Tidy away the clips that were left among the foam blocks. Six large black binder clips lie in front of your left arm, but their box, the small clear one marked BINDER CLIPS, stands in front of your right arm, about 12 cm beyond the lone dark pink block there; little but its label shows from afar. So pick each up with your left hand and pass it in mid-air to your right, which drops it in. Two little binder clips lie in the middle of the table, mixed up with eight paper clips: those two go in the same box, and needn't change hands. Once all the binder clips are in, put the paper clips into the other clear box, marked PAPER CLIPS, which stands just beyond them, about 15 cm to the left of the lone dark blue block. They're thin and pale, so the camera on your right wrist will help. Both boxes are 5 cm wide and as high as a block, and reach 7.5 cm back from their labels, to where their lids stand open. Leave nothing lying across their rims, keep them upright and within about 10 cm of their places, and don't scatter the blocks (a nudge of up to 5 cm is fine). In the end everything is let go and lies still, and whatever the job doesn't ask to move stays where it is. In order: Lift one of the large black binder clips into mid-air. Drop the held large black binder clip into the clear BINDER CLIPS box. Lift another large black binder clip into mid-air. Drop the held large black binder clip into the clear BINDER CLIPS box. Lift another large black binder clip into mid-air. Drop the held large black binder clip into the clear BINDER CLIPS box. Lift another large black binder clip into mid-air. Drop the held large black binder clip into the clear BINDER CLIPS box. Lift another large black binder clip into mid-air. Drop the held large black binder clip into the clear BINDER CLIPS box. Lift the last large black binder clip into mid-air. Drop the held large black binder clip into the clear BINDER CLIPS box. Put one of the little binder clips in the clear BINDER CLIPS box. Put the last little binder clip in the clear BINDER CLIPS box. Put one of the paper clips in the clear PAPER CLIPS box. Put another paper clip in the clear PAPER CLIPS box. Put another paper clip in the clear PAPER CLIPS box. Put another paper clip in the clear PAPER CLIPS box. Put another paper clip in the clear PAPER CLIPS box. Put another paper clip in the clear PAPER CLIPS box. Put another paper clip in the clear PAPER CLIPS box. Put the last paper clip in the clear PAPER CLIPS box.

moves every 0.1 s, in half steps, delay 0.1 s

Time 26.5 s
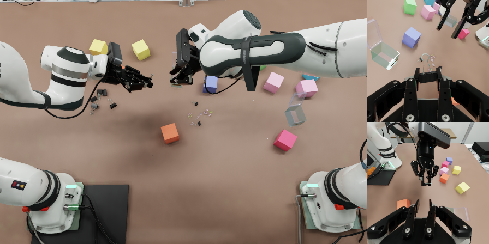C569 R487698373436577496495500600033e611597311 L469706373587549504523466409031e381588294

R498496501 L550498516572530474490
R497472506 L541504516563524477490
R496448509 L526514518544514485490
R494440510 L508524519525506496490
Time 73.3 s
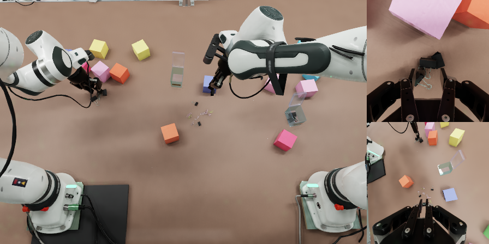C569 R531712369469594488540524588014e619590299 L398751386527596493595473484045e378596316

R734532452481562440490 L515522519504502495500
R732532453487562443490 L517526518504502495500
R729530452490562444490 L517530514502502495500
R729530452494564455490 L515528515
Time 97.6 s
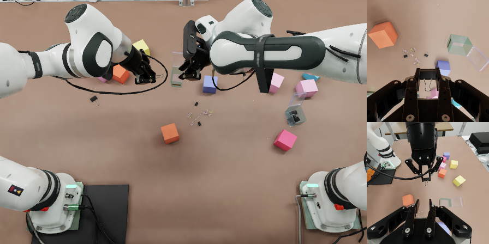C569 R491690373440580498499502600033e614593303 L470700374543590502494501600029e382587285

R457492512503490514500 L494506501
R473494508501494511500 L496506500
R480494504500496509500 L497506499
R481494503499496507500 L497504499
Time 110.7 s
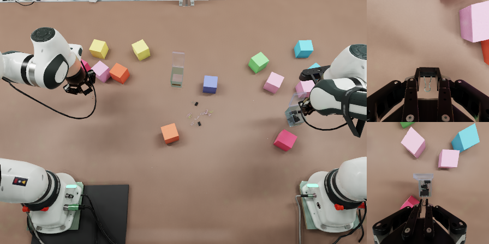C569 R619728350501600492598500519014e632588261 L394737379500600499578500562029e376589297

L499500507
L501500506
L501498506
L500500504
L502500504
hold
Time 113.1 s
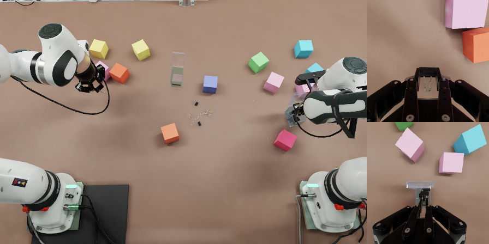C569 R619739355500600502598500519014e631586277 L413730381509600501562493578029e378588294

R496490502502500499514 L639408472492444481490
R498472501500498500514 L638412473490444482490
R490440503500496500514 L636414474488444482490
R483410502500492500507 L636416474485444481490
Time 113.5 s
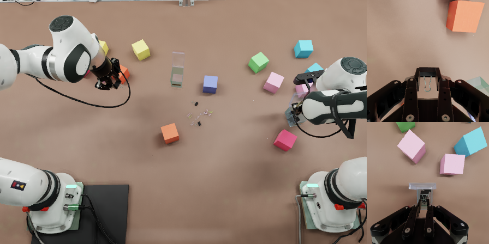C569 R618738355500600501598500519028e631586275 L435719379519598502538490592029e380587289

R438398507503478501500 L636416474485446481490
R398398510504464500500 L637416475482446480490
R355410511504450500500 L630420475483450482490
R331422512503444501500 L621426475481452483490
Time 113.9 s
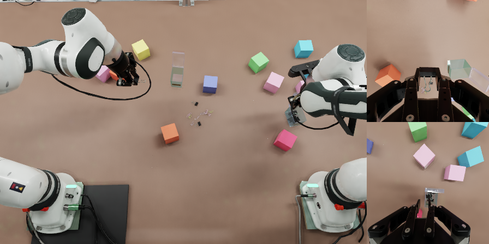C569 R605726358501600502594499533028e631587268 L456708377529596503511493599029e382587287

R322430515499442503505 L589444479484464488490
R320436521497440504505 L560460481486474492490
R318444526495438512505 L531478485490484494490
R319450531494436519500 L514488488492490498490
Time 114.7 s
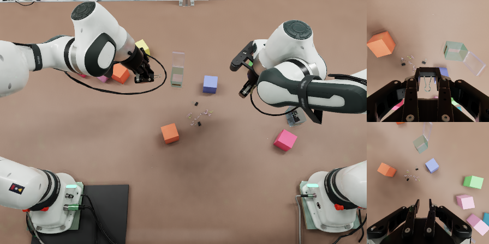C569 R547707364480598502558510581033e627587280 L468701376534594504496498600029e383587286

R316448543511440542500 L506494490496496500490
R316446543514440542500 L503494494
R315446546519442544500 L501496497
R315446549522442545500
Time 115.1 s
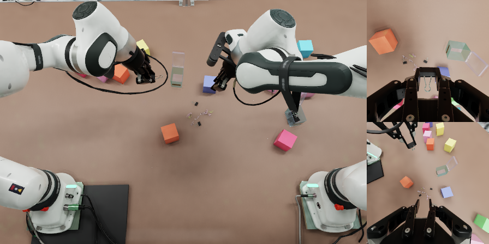C569 R519698367458591500528513595033e621589291 L469700374534594502494500600029e383587286

R319448549524446544500 L496498500
R323448547526450543500
R361460542523462533500
R398470535518472524500
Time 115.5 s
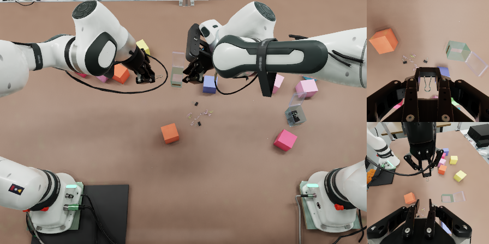C569 R496692371442582497505507600033e615592300 L469700374534594502494500600029e383587286

R445480528513482516500
R474484523508490510500
R492486518506494506500
R499488514506496503500
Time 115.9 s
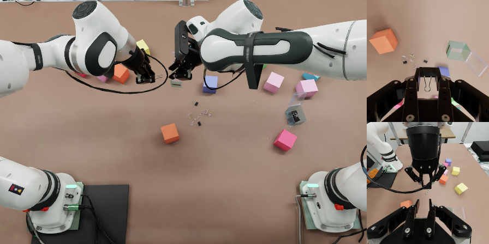C569 R486690373437578496497503600033e611595306 L469700374534594502494500600029e383587286

R500488513506496503500
R502490512506496503500
R501492511505496504500
R503494510
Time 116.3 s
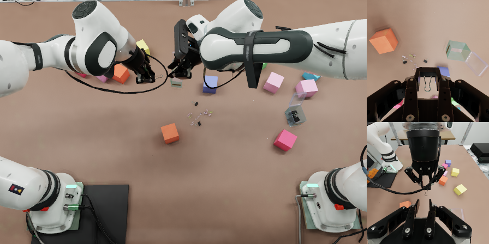C569 R485689374436577496495501600033e611595306 L469700374534594502494500600029e383587286

R507498508
R506498506
R505500504
hold
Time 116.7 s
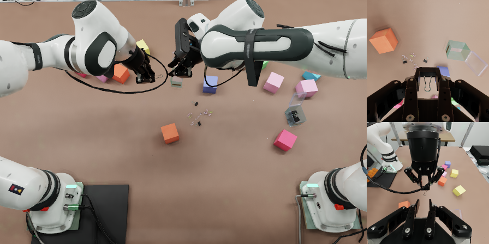C569 R486689375435576497495499600033e611595307 L469700374534594502494500600029e382587286

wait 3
R496504497
R492508498
R475524496
R456540494
R438554495
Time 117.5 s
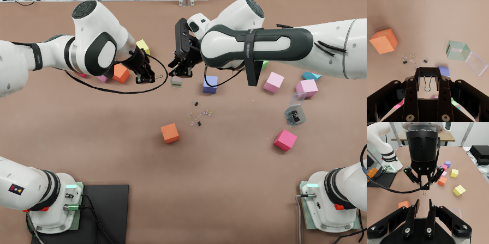C569 R485690375435576497494500600033e610596307 L469700374534594502494500600029e382587286

R427562496
R436554500
R452542504499502498500
R470524507
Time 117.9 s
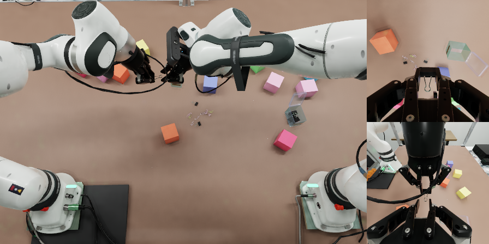C569 R477698373435576495494501600033e605600312 L468700374534594502494500600029e382587286

R481510508
R489502506
R493500504
R494502501 L501502502500502500490
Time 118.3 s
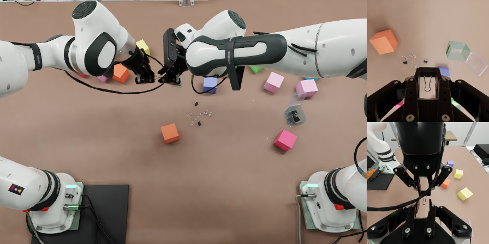C569 R475699374434575495494501600033e603601314 L468700374534594502494500600029e382587286

R496504500502504495500
R496504500503502496467
R496504500504500498467
R496504502502498499468
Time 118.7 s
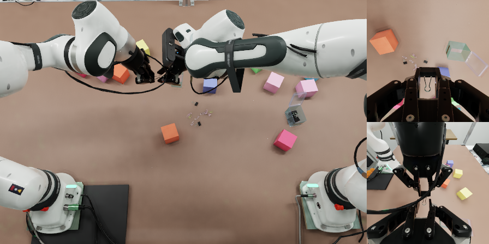C569 R475699374436576496494500600017e603601314 L468700374534594502494500600029e382587286

R499504503500500500483
R499504503500500500487 L499500503499500498533
R501504502500500500487 L496500502499498498533
R501504502500500500487 L478500501499498498533
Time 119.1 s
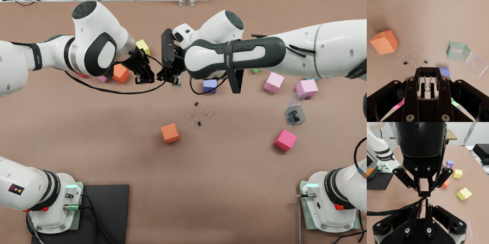C569 R475699374436576497494500600014e603602314 L468700374534594502494500600038e382587286

L458500498499498498525
R519502497497504495490 L432500496501508502514
R537502493494508489490 L411496492504516503500
R591512482486518478490 L403492489511538508500
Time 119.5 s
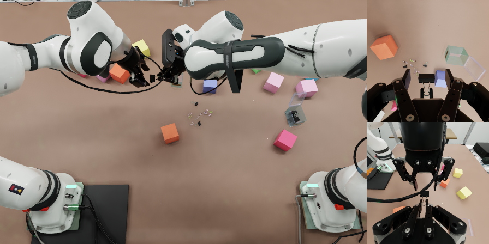C569 R476700375437577497496501600014e603601314 L461701375532595502498499600063e381587284

R640520469477528467490 L399490487517556511500
R690524456473538458490 L399492487521572514500
R719520446472544454490 L400492488523580517500
R731516440474548453490 L399494491521586518500
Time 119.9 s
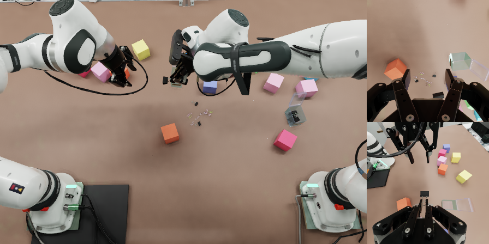C569 R494707374451587496514513598014e607598309 L446701374527596501532490594063e377586278

R735516433476550452490 L399496491519588519500
R732520433480552451490 L400496493518588520500
R730522434482552451490 L402496492517588518500
R727524435486552453490 L402496492514590517500
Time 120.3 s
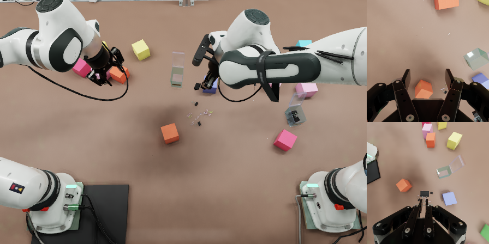C569 R524711369473596495543516589014e616591299 L431701374517599500572488568063e374586274

R727524440488554452490 L402494492512590518500
R725524441492554456490 L402494492510590518500
R725524441495556462490 L404494491508590519500
R722524440497556474490 L411494492504584516500
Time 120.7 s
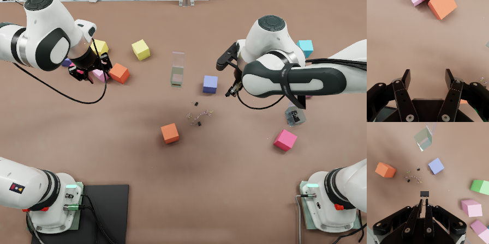C569 R554717364495600494568508573014e624588291 L417701374507600500596493526063e372586271

R722524438499556482490 L418494492503578514500
R723522437500556488490 L443494492501556511500
R722522438503556494490 L464496492501536506500
R715522439504556495490 L483496493502520504500
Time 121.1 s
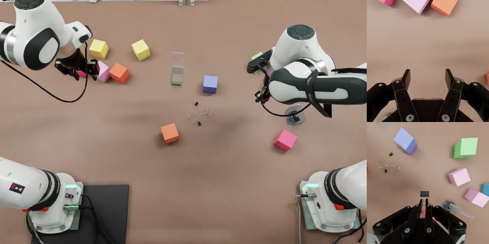C569 R581722360501600492585503553014e630586282 L407701373501600499600499496063e370587269

R710524438507556496490 L493496495501510502500
R679520443507548496490 L495496496
R647516447508540498490 L496496497
R592508456506526499490 L496496497
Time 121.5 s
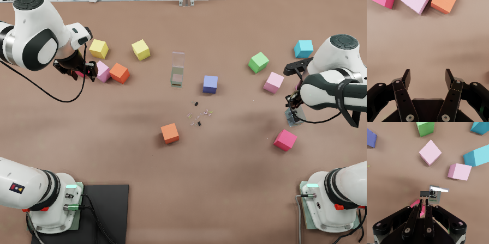C569 R613727355501600492597501526014e636587271 L406701373500600499600500490063e370587269

R552502465504516500490 L496496497
R524498473504508500490 L496496497
R513496477 L496496497
R511498478 L498496496
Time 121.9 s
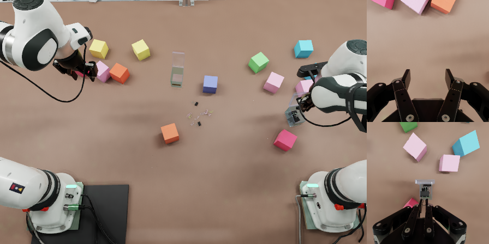C569 R618727353501600492598501520014e637587267 L406700373500600500599500489063e369587268

R511498478
R511498478
R510496481
R508492489
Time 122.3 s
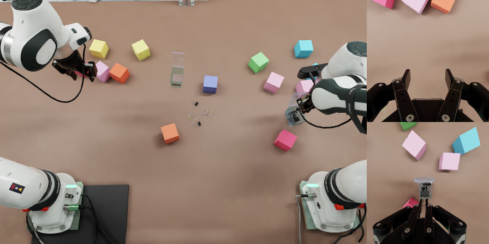C569 R619728351501600492598500519014e637587265 L406700372500600500599500489063e369587268

R504490495
R501490502
R499494503
hold
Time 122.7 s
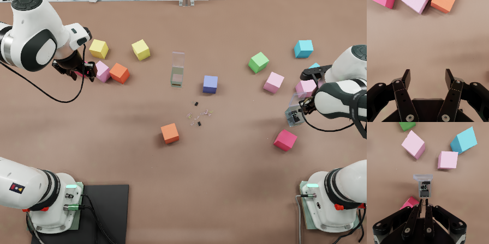C569 R619727350501600495598500519014e638588261 L406700372500600500599500489063e369587267

hold
R498504501
R498504501
hold
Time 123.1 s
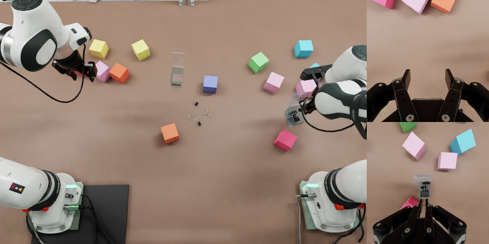C569 R619726350501600495598500519014e638588261 L406700372500600500599500489063e369587267

hold
hold
hold
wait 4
R498498505
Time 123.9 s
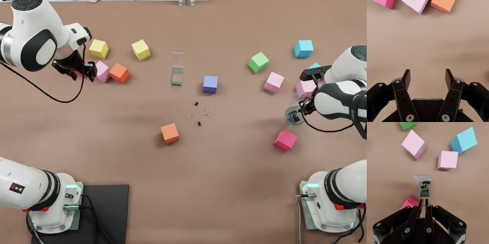C569 R619727350501600494598500519014e638588261 L406700372500600500599500489063e369587267

R498498505
R499498503
hold
hold
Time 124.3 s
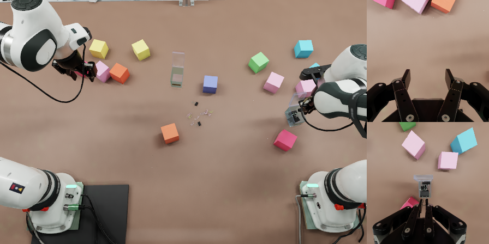C569 R619727351501600494598500519014e638588262 L405700372500600500599500489063e369587267

hold
R499504503
R498510505
R496530514505500502490
R495548523510500501490
R494564526513500502490
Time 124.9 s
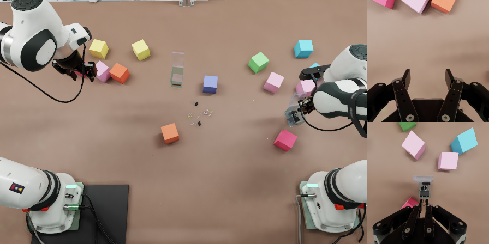C569 R619729353501600496598500519014e637587266 L405700372500600500599500489063e369587267

R496576523511500503490
R498566513508502502490
R499550507505502502490
R499528503
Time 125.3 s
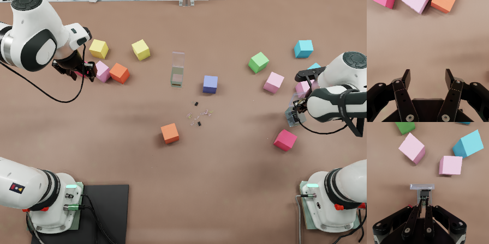C569 R618738356500600500598500519014e635586277 L405700372500600500599500489063e369587267

R498512501
hold
R499496503
R499496503
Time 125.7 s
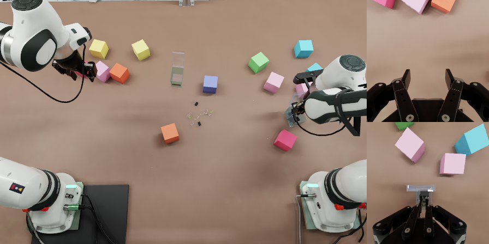C569 R618740356500600500598500519014e634586281 L405700372500600500599500489063e369587268

R499496503
R500480500505500502515
R500464496503498501515
R495436491503498501515
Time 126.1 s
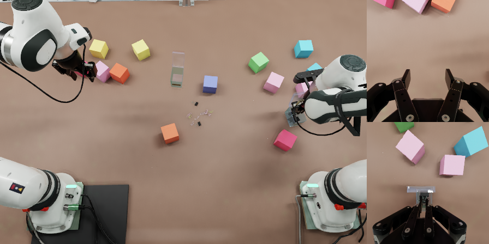C569 R618739356500600501598500519017e634586280 L405700372500600500599500489063e369587268

R491410487503498501507
R452416483
R415430478503498501500
R362456468501496502500
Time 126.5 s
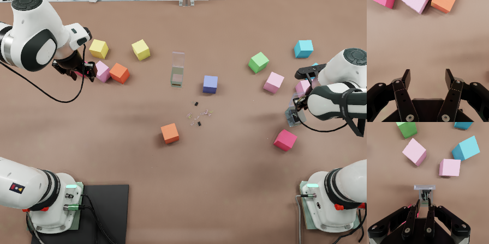C569 R614730356500600502598499519028e635587270 L405700372500600500599500489063e369587268

R327478462
R306492462496494502500
R301502465496494500500
R298516469492494502500
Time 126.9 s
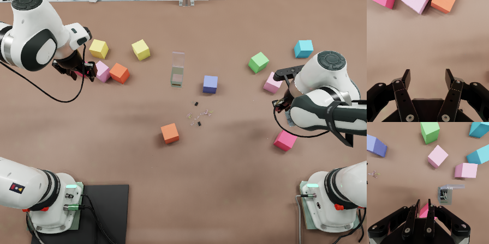C569 R588726351500600505598498522028e633587269 L406700373500600500599500489063e369587268

R298528471489496501500
R295538475489496501500
R294542478489496501500
R294546482491496500500
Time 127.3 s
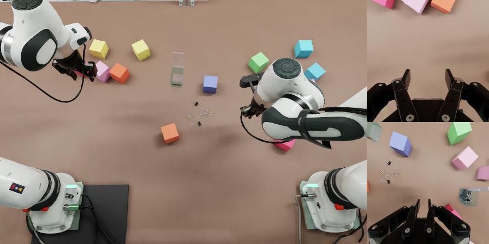C569 R558728346500600503597499524028e624587281 L406700373500600500599500489063e369587268

R294546482491496500500
R312542486492496502500
R331540487493496499500
R386532496494496497500
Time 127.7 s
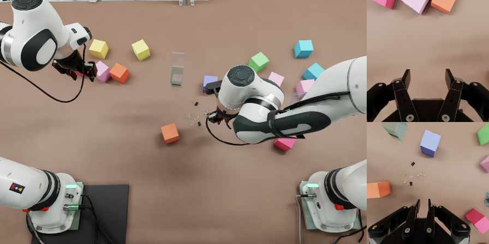C569 R529733342498600501596502526028e614592298 L406700373500600500599500489063e369587268

R431522503495498496500
R472514511
R496508514502500495500
R507504512503498494500
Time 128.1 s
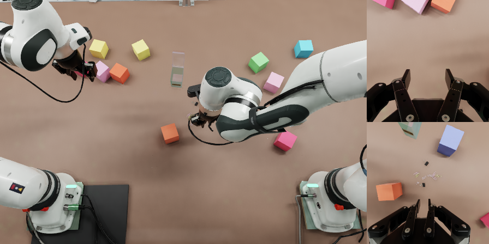C569 R520735341497600498596503527028e608596306 L406700373500600500599500489063e369587268

R511504512503498494500
R510504510503498494500
R510504510503498494500
R508502510
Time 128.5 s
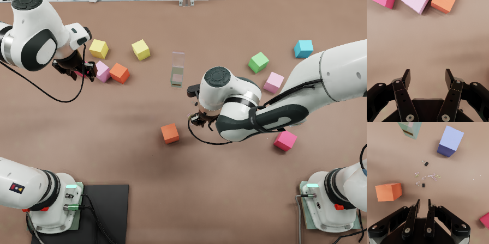C569 R520735341499600499596501527028e608596306 L406700373500600500599500489063e369587268

R503502505
hold
hold
hold
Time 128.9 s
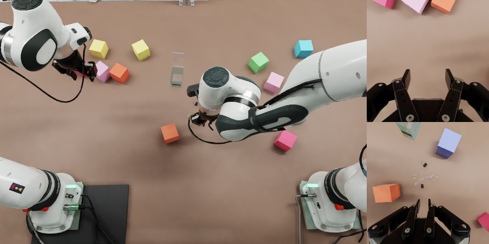C569 R521735342500600500596500528028e607596306 L406700373500600500599500489063e369587268

hold
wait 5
R499500510500494500506
R496500518500488500506
R488500545500466500506
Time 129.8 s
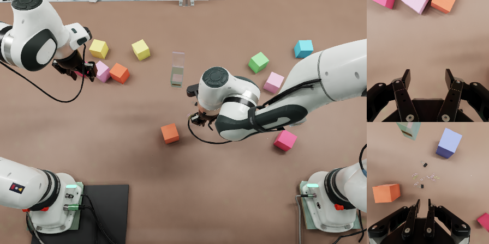C569 R520735343500600500596500528034e607597307 L406700373500600500599500489063e369587268

R482500571498446501500
R475508591496432500500
R470516603496426500500
R466542605496424500500
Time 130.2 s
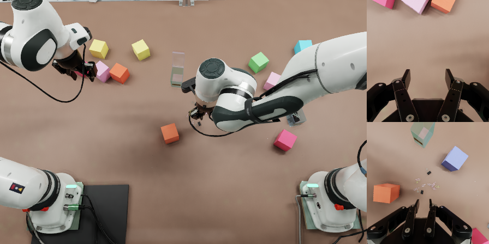C569 R518735354501600502584498555034e605600313 L406700373500600500599500489063e369587268

R464562602496422500500
R464580593494426501500
R465586585494430501500
R471582559494450501500
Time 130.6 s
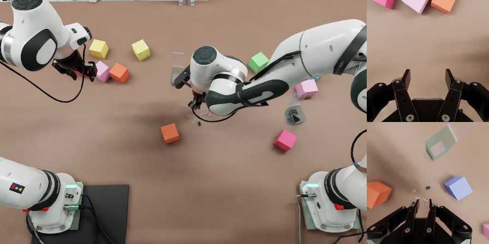C569 R515745369501600502558498581034e602610325 L406700373500600500599500489063e369587268

R477574538495466503500
R484552516496480502500
R487532505497486504500
R487514500500490504500
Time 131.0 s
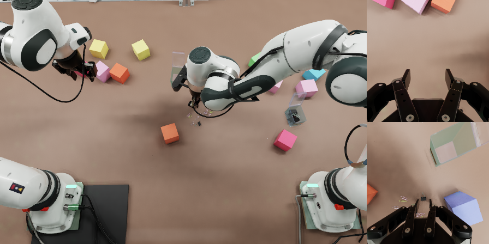C569 R513755374502600500549499587034e598618332 L406700373500600500599500489063e369587268

R489504501500492504500
R491500500500492504500
R491500500500494504500
R491502500500494504500
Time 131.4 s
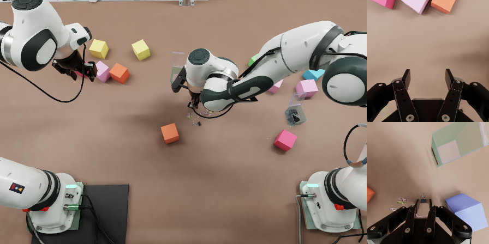C569 R512757374502600500548499588034e598620333 L406700373500600500599500489063e369587268

R493504499500494504500
R493506499500494504500
R493508499500494504500
R493510499500494504500
R493512499500494504500
R493512499500494504500
R493512499500494504500
R493512499500494504500
R495512498500494504500
R495514498500494504500
R495514498498494505500
R496512497497494504500
R499512494
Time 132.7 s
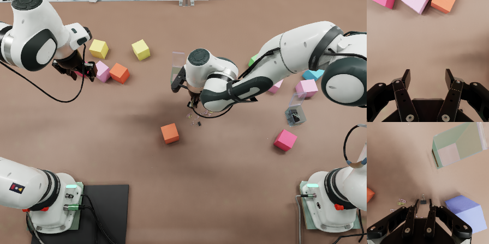C569 R512757374501600501547499588034e597620333 L406700373500600500599500489063e369587268

R499512494
R499512494
R501512493
R501512493
